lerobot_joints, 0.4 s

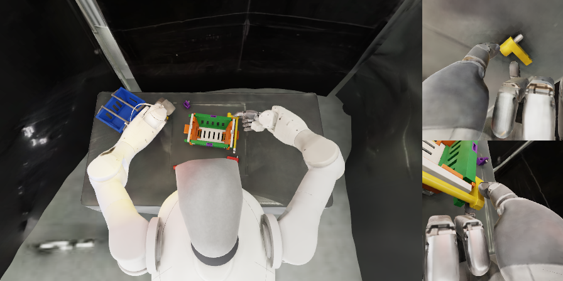R joints 94 -36 -41 64 41 6 -29, 544 -126 91, 15 97 -17, 4 17 98, 16, tips -45 -81 196, -43 -105 196, -25 -77 96, -5 -80 91, 13 -87 82. L joints 70 -32 2 57 -129 17 4, 584 218 32, 8 25 -97, 96 -29 0, 29, tips -45 76 196, -44 114 196, -25 77 98, -4 79 93, 14 85 83. Camera 47 2 1210, 32 -1 -95, -3 -100 0
{"right_j1.pos": 93.8, "right_j2.pos": -36.1, "right_j3.pos": -41.3, "right_j4.pos": 63.8, "right_j5.pos": 41.1, "right_j6.pos": 5.9, "right_j7.pos": -28.6, "right_grip.pos": 17, "right_thumb_x.pos": -45.0, "right_thumb_y.pos": -81.2, "right_thumb_z.pos": 195.8, "right_index_x.pos": -43.1, "right_index_y.pos": -105.1, "right_index_z.pos": 195.7, "right_middle_x.pos": -25.5, "right_middle_y.pos": -77.5, "right_middle_z.pos": 96.4, "right_ring_x.pos": -5.3, "right_ring_y.pos": -80.4, "right_ring_z.pos": 90.8, "right_little_x.pos": 12.9, "right_little_y.pos": -86.6, "right_little_z.pos": 81.5, "left_j1.pos": 70.4, "left_j2.pos": -32.0, "left_j3.pos": 2.4, "left_j4.pos": 57.3, "left_j5.pos": -129.2, "left_j6.pos": 17.2, "left_j7.pos": 3.5, "left_grip.pos": 31, "left_thumb_x.pos": -45.3, "left_thumb_y.pos": 76.3, "left_thumb_z.pos": 195.7, "left_index_x.pos": -44.2, "left_index_y.pos": 113.7, "left_index_z.pos": 195.6, "left_middle_x.pos": -25.3, "left_middle_y.pos": 77.1, "left_middle_z.pos": 98.0, "left_ring_x.pos": -4.1, "left_ring_y.pos": 79.2, "left_ring_z.pos": 93.2, "left_little_x.pos": 14.4, "left_little_y.pos": 84.7, "left_little_z.pos": 82.5}

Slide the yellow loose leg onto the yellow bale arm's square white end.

{"right_j1.pos": 93.8, "right_j2.pos": -36.1, "right_j3.pos": -41.3, "right_j4.pos": 63.8, "right_j5.pos": 41.2, "right_j6.pos": 5.9, "right_j7.pos": -28.6, "right_grip.pos": 0, "right_thumb_x.pos": -45.1, "right_thumb_y.pos": -81.0, "right_thumb_z.pos": 195.9, "right_index_x.pos": -43.1, "right_index_y.pos": -105.0, "right_index_z.pos": 195.7, "right_middle_x.pos": -25.5, "right_middle_y.pos": -77.5, "right_middle_z.pos": 96.4, "right_ring_x.pos": -5.3, "right_ring_y.pos": -80.4, "right_ring_z.pos": 90.8, "right_little_x.pos": 12.9, "right_little_y.pos": -86.6, "right_little_z.pos": 81.5, "left_j1.pos": 70.0, "left_j2.pos": -31.3, "left_j3.pos": 2.2, "left_j4.pos": 55.7, "left_j5.pos": -129.3, "left_j6.pos": 16.2, "left_j7.pos": 3.8, "left_grip.pos": 34, "left_thumb_x.pos": -45.1, "left_thumb_y.pos": 76.8, "left_thumb_z.pos": 195.5, "left_index_x.pos": -44.0, "left_index_y.pos": 113.0, "left_index_z.pos": 195.3, "left_middle_x.pos": -25.3, "left_middle_y.pos": 77.1, "left_middle_z.pos": 98.0, "left_ring_x.pos": -4.1, "left_ring_y.pos": 79.2, "left_ring_z.pos": 93.2, "left_little_x.pos": 14.4, "left_little_y.pos": 84.7, "left_little_z.pos": 82.5}
